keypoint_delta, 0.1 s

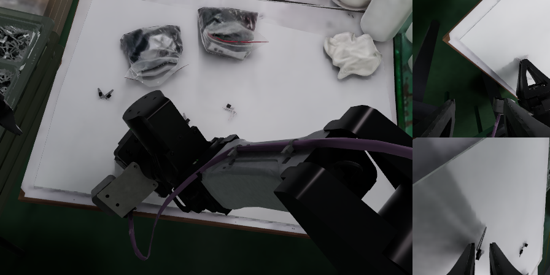R -94 693 278, -55 75 37, -63 -66 41, 12. L -238 560 242, 29 96 -2, 71 -20 68, 41. Camera 720, 4 91 41, 100 -4 0

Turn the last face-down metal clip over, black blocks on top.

R502490499518514488508512494
